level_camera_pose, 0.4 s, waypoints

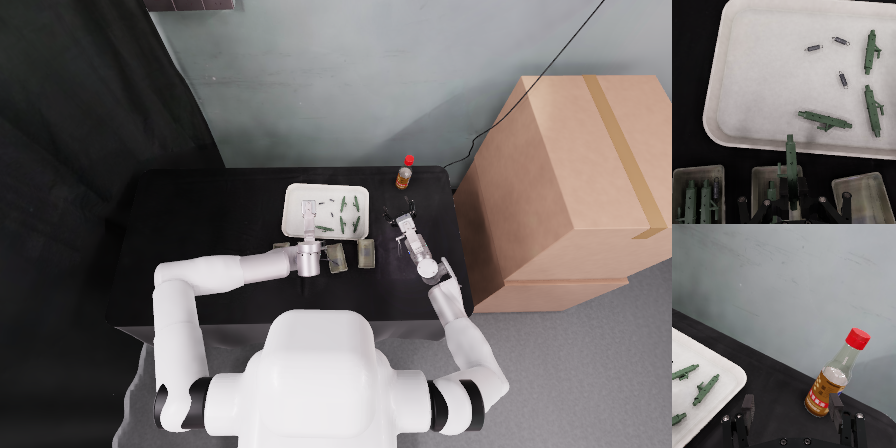R 218 1067 601, -30 10 95, 88 -35 31, 71. L -65 1125 488, -4 84 54, 100 0 7, 9. Camera 1184, 1 90 45, 100 -1 0
R554767400470510595588465531071 L484781372496584554600500507009

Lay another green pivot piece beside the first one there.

L484782364496584554600500508003
